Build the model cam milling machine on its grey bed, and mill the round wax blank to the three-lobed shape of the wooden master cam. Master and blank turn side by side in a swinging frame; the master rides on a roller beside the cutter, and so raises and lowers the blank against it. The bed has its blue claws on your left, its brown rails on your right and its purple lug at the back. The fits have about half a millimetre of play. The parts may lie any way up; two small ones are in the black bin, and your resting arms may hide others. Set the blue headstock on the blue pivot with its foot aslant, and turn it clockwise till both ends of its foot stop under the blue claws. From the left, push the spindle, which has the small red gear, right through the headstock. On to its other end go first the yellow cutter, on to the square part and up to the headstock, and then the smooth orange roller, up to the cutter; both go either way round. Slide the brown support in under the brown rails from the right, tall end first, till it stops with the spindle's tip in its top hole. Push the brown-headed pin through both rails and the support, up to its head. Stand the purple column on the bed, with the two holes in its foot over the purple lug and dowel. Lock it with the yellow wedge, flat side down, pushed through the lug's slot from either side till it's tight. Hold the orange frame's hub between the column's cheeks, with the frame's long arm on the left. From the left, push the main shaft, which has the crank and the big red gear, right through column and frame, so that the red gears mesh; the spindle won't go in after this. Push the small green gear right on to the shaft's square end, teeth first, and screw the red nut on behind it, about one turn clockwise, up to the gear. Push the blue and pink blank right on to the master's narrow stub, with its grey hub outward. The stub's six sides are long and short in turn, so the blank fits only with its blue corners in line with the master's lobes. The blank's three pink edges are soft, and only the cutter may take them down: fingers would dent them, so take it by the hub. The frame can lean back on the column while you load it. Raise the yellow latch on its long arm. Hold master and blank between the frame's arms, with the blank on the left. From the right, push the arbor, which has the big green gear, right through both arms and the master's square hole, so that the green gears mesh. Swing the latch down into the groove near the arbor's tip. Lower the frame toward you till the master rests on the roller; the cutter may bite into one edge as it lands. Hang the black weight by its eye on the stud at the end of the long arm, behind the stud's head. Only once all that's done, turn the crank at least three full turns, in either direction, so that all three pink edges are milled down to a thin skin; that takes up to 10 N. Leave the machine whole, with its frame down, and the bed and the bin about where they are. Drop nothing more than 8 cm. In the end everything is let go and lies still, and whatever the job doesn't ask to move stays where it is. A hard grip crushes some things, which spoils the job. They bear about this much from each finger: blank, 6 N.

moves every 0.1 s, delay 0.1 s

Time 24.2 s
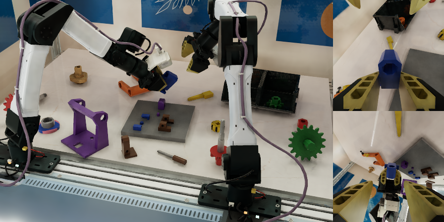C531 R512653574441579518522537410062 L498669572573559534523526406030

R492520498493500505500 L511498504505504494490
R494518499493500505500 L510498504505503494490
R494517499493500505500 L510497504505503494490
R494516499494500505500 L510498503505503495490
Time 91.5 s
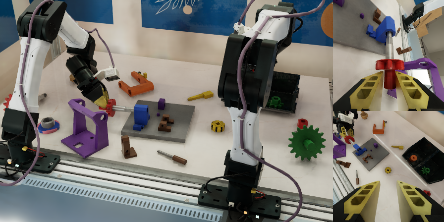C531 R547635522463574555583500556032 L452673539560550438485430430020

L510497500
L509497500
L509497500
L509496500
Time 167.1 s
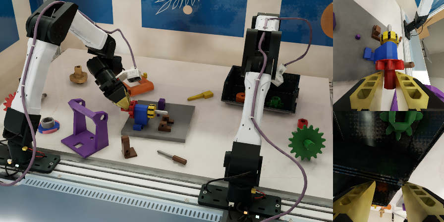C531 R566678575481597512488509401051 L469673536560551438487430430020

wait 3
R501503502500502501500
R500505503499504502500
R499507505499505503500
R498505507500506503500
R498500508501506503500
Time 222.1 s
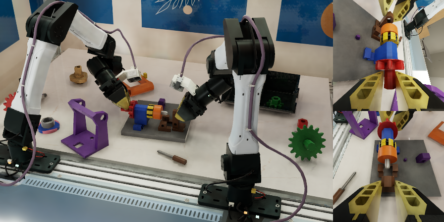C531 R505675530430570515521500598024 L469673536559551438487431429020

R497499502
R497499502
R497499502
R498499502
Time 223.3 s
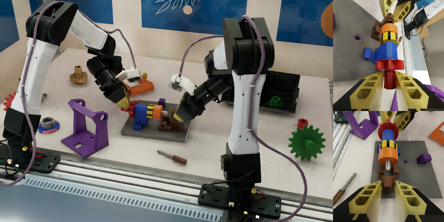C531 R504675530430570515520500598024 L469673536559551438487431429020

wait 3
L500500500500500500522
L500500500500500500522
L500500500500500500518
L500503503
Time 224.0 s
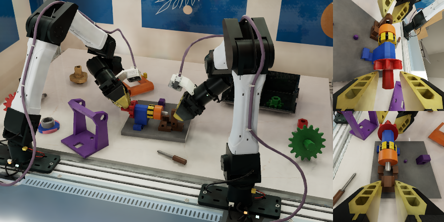C531 R503675530430570515520499598024 L469672536560550437487429431040

L500503503
L500503503
L500503503
L500503503
L500503503
L500503503
L500503503
L500503503
L500503502
L500503502
L500502502
L500502502
hold
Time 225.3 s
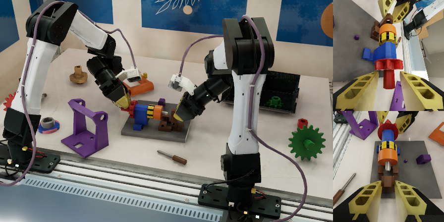C531 R503675530430570515520500598024 L469672536560551438487430430040

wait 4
R499500500
R497500500
R496500501
R494499502
R491499502500500501490
R489498503
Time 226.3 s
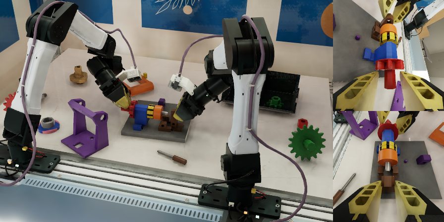C531 R503675530430570514520499598024 L469673536560551438486431429040

R491498503
R491498503
R490498503500501501490
R488498504
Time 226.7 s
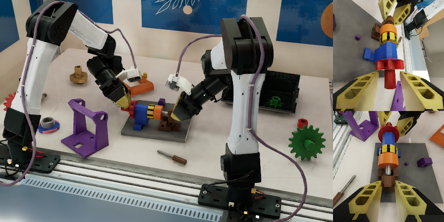C531 R501675530430570514519499598024 L469673536560551438486431429040

R490497503501501502490
R490497503
R489497503
R488497504
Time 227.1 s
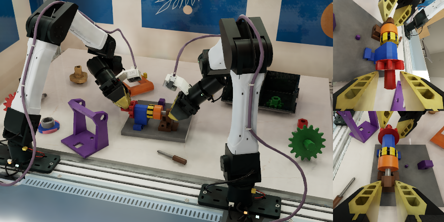C531 R499675531430570514519499598024 L469673536559552438486431429040

R488497504
R489497504
R490497503
R490495504501499502490
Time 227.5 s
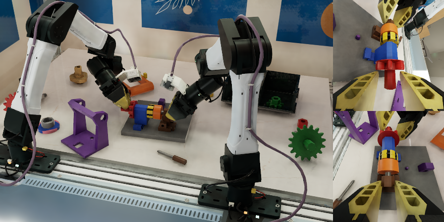C531 R497675531430570514519499598024 L469673536559552438486431429040

R489493503502499503490
R488491503502498504490
R488490504503498505490
R488490503503498505490
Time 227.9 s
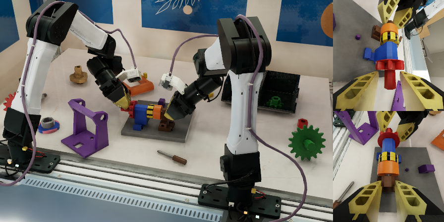C531 R496675531430570514519499598024 L469673536559552438486431429040

R489490503503498505490
R492492503502499504490
R494494502502500503490
R496496502501501502490
R498497502500501501490
R497497502
R497497502
R497497502
R497497502
R497497502
R497497502
R498498501
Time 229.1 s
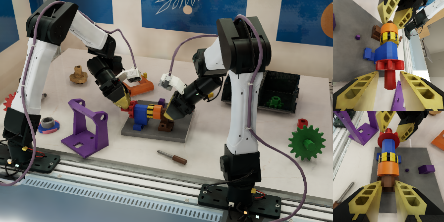C531 R496675531429570514519500598024 L469673536559552438486431429040

R498498502
R498498501
R498498501
R498498501
R498498501
R498498501
R498498501
R499499501501500500522
R500500500500500500522
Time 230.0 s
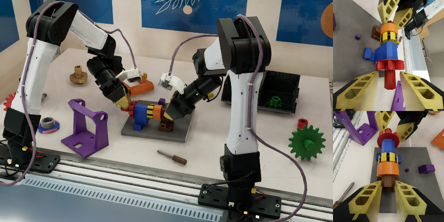C531 R496675531430570514520500598025 L469673536559551438486431429040

R500500500500500500519
R505502498
R506504497
R506504496
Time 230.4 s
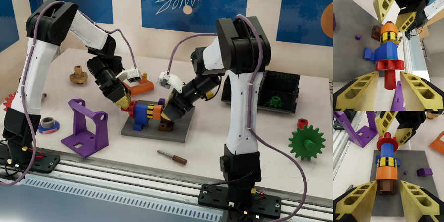C531 R494674532429568515519498598044 L469673536559551438486431429040

R506504496
R506504496
R506504496
R505504496
R504504495
R504504496
R504503497
R503502498
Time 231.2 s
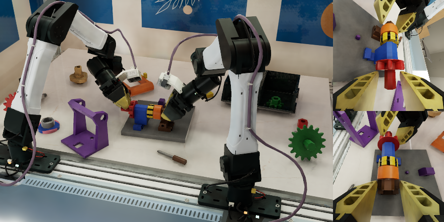C531 R495675531429569514519500598044 L469673536560551438486431429040

R503502499
R502502500
hold
hold
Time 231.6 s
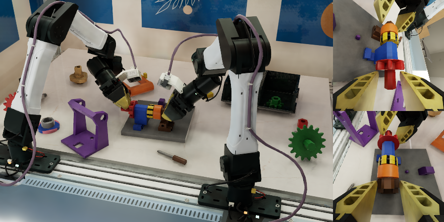C531 R495675532429569514519500598044 L469673536560551438486431429040

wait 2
R507488497502499501500 L492494509501500501500
R513474495504498502500 L484488518502500502500
R513471495505498502500 L483487519503501502500
R506465491501499500500 L475482518507499503500
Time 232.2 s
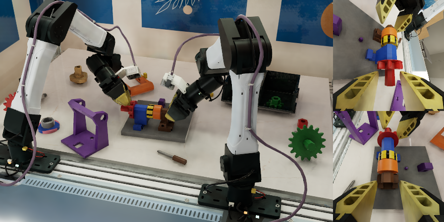C531 R500673531430570515520499598044 L468669541562551441487432428040

R500466488496500497500 L470480513509499505500
R500469487493502496500 L469477512512499506500
R498470480489504492500 L465473513518496507500
R496471473485506489500 L463473512521494508500
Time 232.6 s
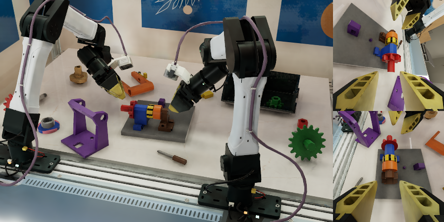C531 R500666529431571513520502598044 L463665546566552446491434426040

R495468467483507486500 L461474511523492510500
R498466464482509484500 L461479512523490512500
R504466460481510482500 L463482514523488512500
R508467456481511481500 L463484515523487512500
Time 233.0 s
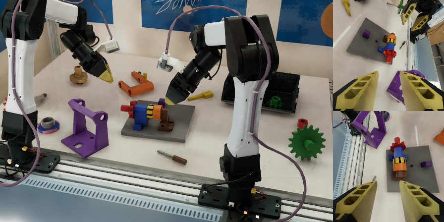C531 R498655520441581503526515596044 L454653549570562465502449414040

R512486453481512479500 L463484515523486512500
R515504451481512478500 L464484515524485512500
R516523458484512478500 L465485514523485512500
R515536466488511478500 L465486514522484512500
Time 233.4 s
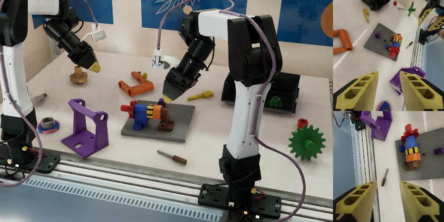C531 R500654508456589493536525590044 L445645551571569486516465408040

R513531477492509482500 L472492514518487511500
R513528481496509482500 L471492514518486511500
R513526484498509483500 L471491513518485511500
R512524485499508485500 L472492513517486510500
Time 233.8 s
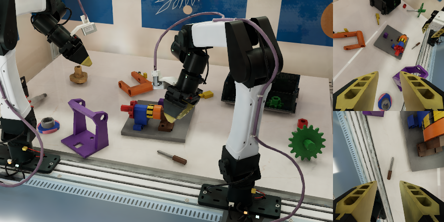C531 R503665499471594484547529584044 L439641551569573502528476407040

R513520488500507485500 L475491512517488509500
R512517491502507486500 L478493513515489509500
R512516491502506486500 L480495512514489509500
R511514492502505488500 L481495512514490508500
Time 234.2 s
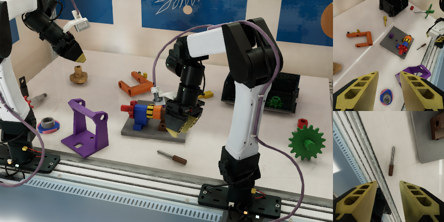C531 R506671494481596481553526580044 L436637551567573512535483408040

R509509497503504491500 L483497512513491508500
R507508498503503492500 L484497513512492508500
R506509499503503493500 L485497513511493507500
R505510498502502494500 L485497512511493507500
